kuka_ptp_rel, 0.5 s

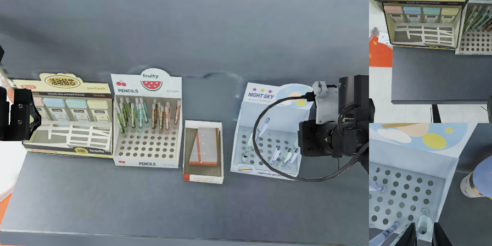R joints -1 81 54 -29 -6 -4, 361 -242 135, 56 9 -83, 9 -99 -5, 18. L joints 12 76 98 -83 7 11, 276 287 324, 49 -2 -87, -1 -100 1, 98. Camera 10 16 706, 56 0 -83, 0 -100 0

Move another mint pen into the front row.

R: PTP_REL {A1 0.06, A2 -0.07, A3 -0.04, A4 0.07, A5 0.03, A6 0.05}
R: GRIP(17.1)
